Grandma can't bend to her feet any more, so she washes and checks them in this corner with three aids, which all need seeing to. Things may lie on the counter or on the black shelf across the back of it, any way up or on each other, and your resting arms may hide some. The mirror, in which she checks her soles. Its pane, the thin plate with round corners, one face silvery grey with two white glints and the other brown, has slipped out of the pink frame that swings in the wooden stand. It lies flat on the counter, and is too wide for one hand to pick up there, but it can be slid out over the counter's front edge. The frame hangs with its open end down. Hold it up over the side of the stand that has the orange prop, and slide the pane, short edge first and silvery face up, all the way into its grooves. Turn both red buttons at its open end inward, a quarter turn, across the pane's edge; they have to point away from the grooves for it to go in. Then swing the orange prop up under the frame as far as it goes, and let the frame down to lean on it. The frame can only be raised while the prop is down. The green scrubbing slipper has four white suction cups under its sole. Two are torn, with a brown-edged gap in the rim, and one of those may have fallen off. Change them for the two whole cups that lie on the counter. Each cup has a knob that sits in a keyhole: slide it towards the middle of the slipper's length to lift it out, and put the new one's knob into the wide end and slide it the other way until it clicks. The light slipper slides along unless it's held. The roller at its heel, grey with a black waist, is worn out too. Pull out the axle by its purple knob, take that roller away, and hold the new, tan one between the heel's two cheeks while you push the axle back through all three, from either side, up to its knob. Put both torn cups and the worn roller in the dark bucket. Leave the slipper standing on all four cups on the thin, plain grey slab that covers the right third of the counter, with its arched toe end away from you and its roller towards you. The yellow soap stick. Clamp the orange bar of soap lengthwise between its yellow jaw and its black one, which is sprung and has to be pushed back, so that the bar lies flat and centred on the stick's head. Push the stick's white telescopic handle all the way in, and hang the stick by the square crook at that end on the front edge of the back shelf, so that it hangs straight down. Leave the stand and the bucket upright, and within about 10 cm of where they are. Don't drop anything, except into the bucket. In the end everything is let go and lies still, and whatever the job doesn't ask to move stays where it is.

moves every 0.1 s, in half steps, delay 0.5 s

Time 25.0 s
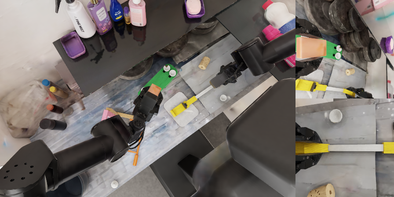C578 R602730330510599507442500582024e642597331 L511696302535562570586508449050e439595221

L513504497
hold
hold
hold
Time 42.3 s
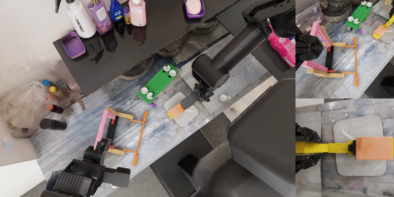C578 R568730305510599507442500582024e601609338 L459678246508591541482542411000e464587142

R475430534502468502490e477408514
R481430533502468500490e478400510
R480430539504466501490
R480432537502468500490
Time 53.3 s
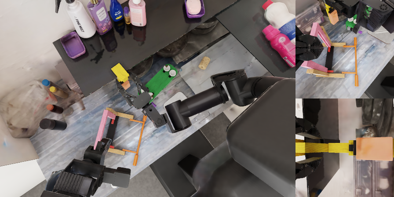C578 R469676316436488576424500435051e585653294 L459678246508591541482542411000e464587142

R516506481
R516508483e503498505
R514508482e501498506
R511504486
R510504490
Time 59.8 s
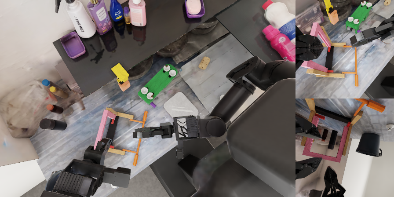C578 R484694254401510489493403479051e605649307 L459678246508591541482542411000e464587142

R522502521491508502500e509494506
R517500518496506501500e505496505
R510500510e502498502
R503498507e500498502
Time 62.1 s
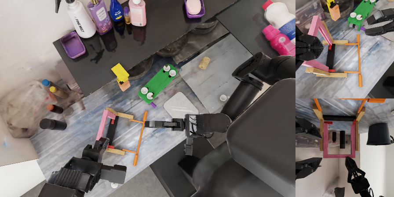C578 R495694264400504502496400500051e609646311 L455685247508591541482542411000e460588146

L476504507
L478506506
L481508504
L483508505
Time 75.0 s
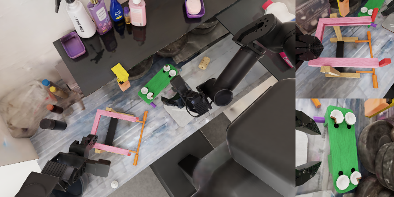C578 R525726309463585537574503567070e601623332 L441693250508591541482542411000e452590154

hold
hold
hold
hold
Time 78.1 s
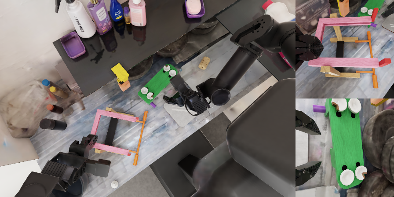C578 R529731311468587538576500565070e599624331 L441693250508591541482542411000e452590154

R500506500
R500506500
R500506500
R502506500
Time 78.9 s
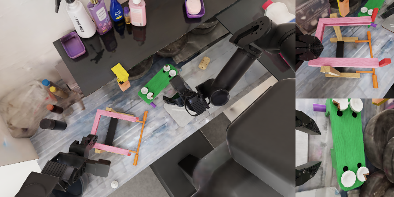C578 R528733311468587538576500565070e599625331 L441693250508591541482542411000e452590154

R500506502
R500506502
R502506500
R500506500
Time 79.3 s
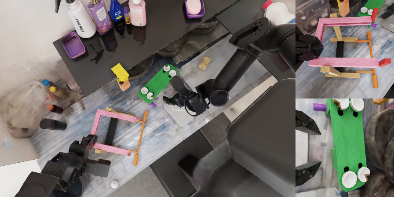C578 R528734311468587538576500565070e598625330 L441693250508591541482542411000e452590154

R500506500
R500504500
R500504500
R500506502
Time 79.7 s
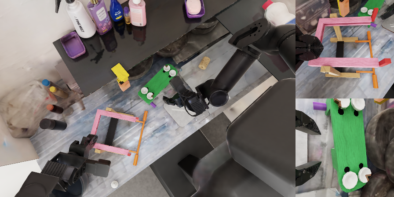C578 R528735311468587538576500565070e598626330 L441693250508591541482542411000e452590154

R500506502
R502506500
R500506500
R500506500
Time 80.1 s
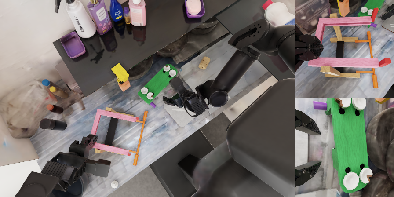C578 R528735311468587538576500565070e598626330 L441693250508591541482542411000e452590154

R500506500
R500504500
R500504500
R500506502
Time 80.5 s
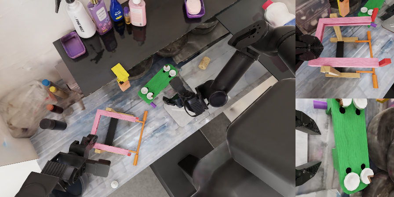C578 R529736311468587538576500565070e598627329 L441693250508591541482542411000e452590154

R500506502
R500506500
R500506500
R500506500
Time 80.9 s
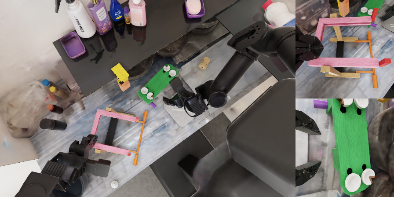C578 R528737311468587538576500565070e598627329 L441693250508591541482542411000e452590154

R500506502
R500504500
R500500500
hold
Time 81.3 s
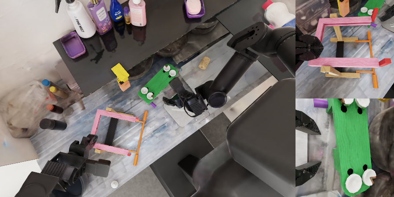C578 R528738311468587538576500565070e598628329 L441693250508591541482542411000e452590154

hold
hold
R504500489
R508502479
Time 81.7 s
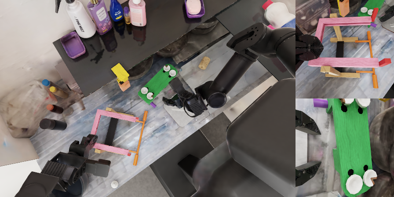C578 R528739311468587538576500565070e597628328 L441693250508591541482542411000e452590154

R506506479
R510508480
R513508476
R513508478
R516508473
R521508468
R521508470
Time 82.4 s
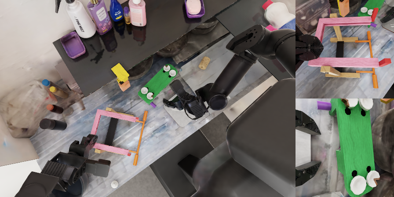C578 R529739308467586538576500565070e597630327 L441693250508591541482542411000e452590154

R520510472
R521510470
R520510472
R521510468
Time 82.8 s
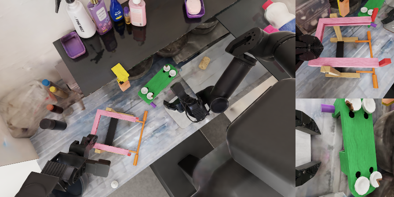C578 R530739305467586539576500565070e597631326 L441693250508591541482542411000e452590154

R523508466
R523508468
R523508470
R522508472
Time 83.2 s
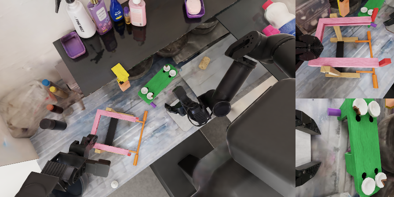C578 R531739301466586539576501565071e597633325 L441693250508591541482542411000e452590154

R520510472
R520510473
R520510473
R522508474
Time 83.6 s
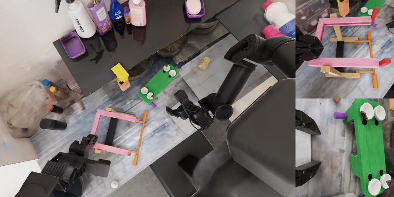C578 R533739297467586539576501565071e597635323 L441693250508591541482542411000e452590154

R521508476
R519508477
R519508479
R519508479
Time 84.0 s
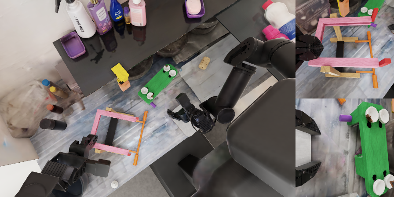C578 R535739293466586539576501565071e598636322 L441693250508591541482542411000e452590154

R516508481
R516508483
R516508483
R515506485
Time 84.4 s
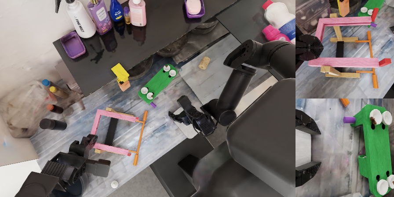C578 R536739290467586539576501565071e598638320 L441693250508591541482542411000e452590154

R515506487
R515508487
R513508488
R513506488
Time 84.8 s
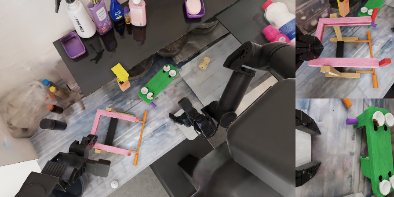C578 R537739288467586539576501565071e598639320 L441693250508591541482542411000e452590154

R513506488
R513506488
R512506490
R512506490
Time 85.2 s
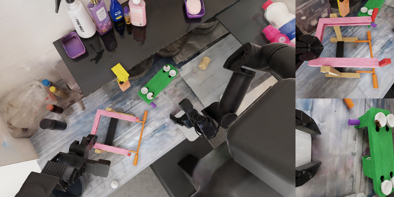C578 R538739287467586538576501565071e598639319 L441693250508591541482542411000e452590154

R512508490
R513508488
R513506488
R513506488
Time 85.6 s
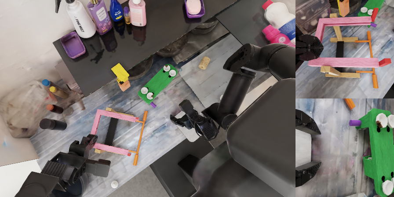C578 R539739286467586538576501565071e598640319 L441693250508591541482542411000e452590154

R513506488
R512506490
R511506494
R511506496
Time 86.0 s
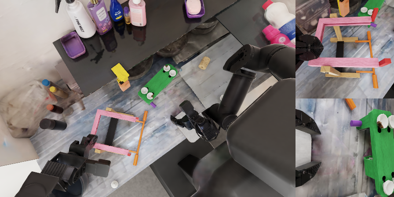C578 R539739285467586538576501565071e598640318 L441693250508591541482542411000e452590154

R511506496
R511506496
R500500500500500500500
hold
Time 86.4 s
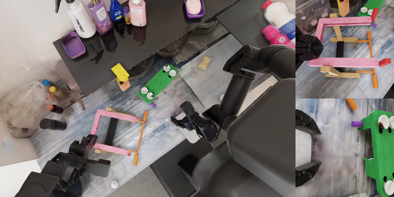C578 R539739284467586538576501565071e598640318 L441693250508591541482542411000e452590154

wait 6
R497484504500502502500
R492466509497502505500
R488466508492508519466
R489476504488514528466
R501486496486516530473
R501488494486516530489
R501488496488516530500
R499488496488516530500
R501488496486516530500
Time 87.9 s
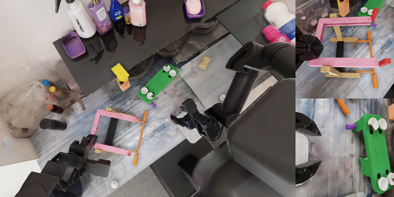C578 R537733284460584536578510562056e601639319 L441693250508591541482542411000e452590154

R500488498486516530500
R500488498486516530500
R499488496486516530500
R499486496488516530500
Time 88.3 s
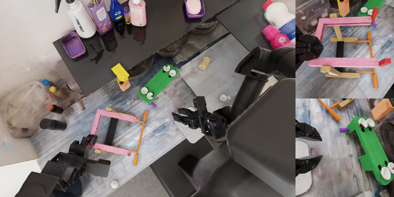C578 R536730283445577533579534551037e610642316 L441693250508591541482542411000e452590154

R499486496488516530500
R501486496486516528500e555514452
R499486496486516530500e560510449
R506496501490512516500
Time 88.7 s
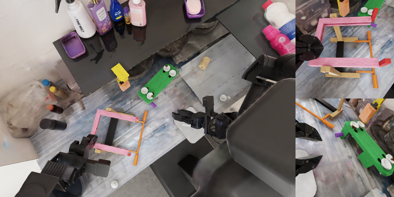C578 R535727282432567531573556538037e617646310 L441693250508591541482542411000e452590154

R506500501
R501498506
R499498506
R499498504
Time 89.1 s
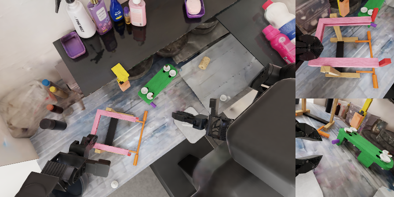C578 R534723281422553532561575525037e624649303 L441693250508591541482542411000e452590154

R499498504
R499498504
R499498504
R499498504
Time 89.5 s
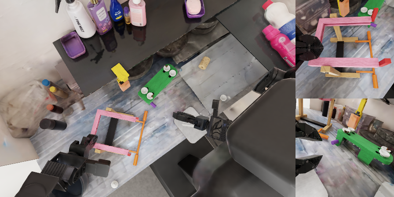C578 R534723280421551534559578521037e628649299 L441693250508591541482542411000e452590154

R499498504
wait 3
R502500500e502500500
R506504493498500502500e506502491
R512508480495502503500e512504480
R519512467493504505500e519508467
R527514459488506508500e525508458
R535516452488508508500e529508451
R544516448488508508500e534506446
R552514446488510508500e537502440
R560512445488512508500e539498439
R567510444489512506500e540494437
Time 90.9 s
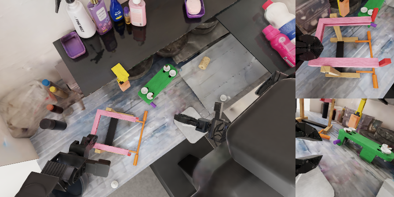C578 R537724277419549534556581517037e630650295 L441693250508591541482542411000e452590154

R571506445491512506500e540490437
R573502446493514505500e537486438
R574500448493512503500e535484440
R569496453494512501500e533482448
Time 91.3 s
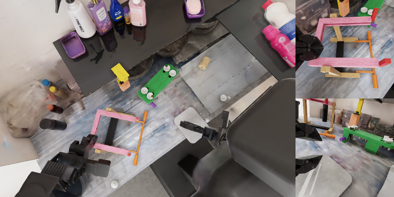C578 R545726267418546535551586507037e637651284 L441693250508591541482542411000e452590154

R565496461496510499500e528482455
R554494466498508500500e522484464
R540494474e516488473
R524496485500504500500e510492484
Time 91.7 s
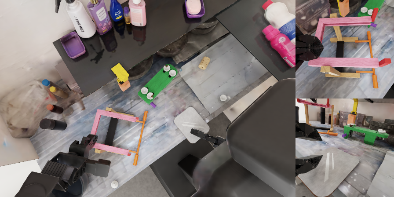C578 R560726256419543541546589498037e645649272 L441693250508591541482542411000e452590154

R511500494e504496493
hold
hold
hold
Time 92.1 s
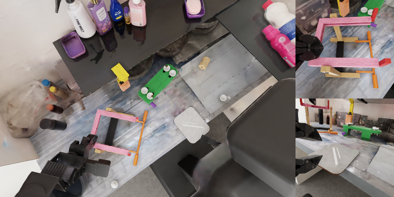C578 R570725251421543544546589494037e649646265 L441693250508591541482542411000e452590154

hold
R497504493498498502500e498502500
R495516483499494506500e493506496
R494530470498488512500e483512492
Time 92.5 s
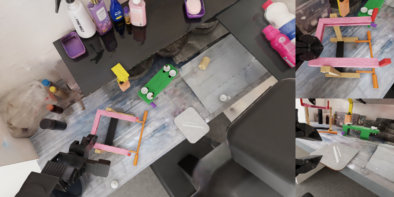C578 R572725249422543545546589494037e650645263 L441693250508591541482542411000e452590154

R495542466497486516500e476518489
R500548471498488518500e468520485
R506548483498492520500e463522482
R512540500497498522500e461522482
R520530521499504522500e462520484
R522520533502508521500e462518486
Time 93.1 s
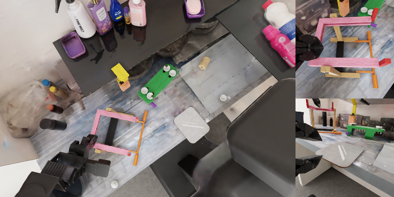C578 R572729244417539540540591494037e648647261 L441693250508591541482542411000e452590154

R522510539504510519500e468516489
R517502538505508515500e475512491
R509500526504506509500e487506495
R503502513e494502499
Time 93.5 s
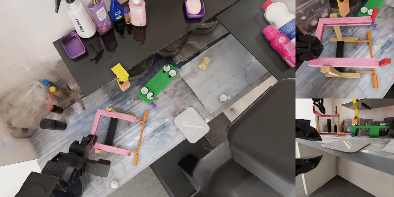C578 R574737242411527536526596493037e641651258 L441693250508591541482542411000e452590154

hold
hold
hold
hold
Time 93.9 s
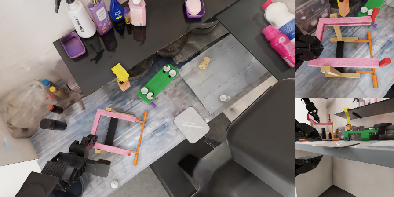C578 R579738248411515542513599494037e635653255 L441693250508591541482542411000e452590154

R475500513e501502516
R433500535e496508538
R420496542e493508545
R453494527e496504528
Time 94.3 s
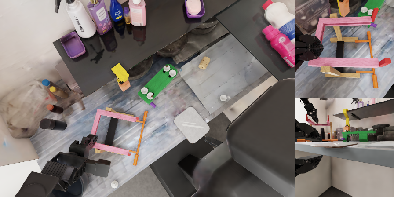C578 R579738249411514543512599494037e634654255 L441693250508591541482542411000e452590154

R488496508
hold
hold
hold
hold
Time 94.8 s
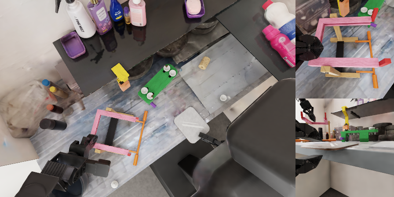C578 R568738255411513544512599494037e633655260 L441693250508591541482542411000e452590154

R502500498500498500463
R500500498500498500463
R500502500500500500472
R500502500500500500491
R502504500498500498492
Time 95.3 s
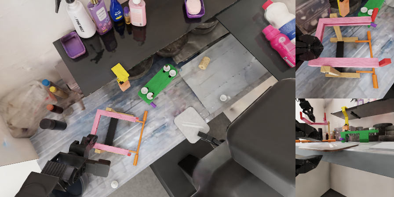C578 R567738256411513544512599494037e633655261 L441693250508591541482542411000e452590154

R502504500498500498492
R502506500498500498492
R502492500
R502478500
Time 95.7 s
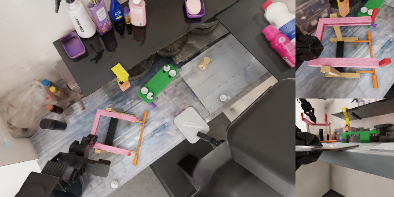C578 R567738255410512543511599495008e633655261 L441693250508591541482542411000e452590154

R502468500
R502468500498500500494
R502462500498500498495
R500450500500500500495
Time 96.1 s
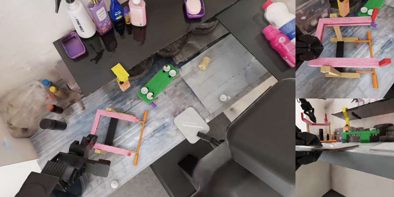C578 R567737255410513543512599494008e634655262 L441693250508591541482542411000e452590154

R498466500500500502495
R500488500
hold
hold
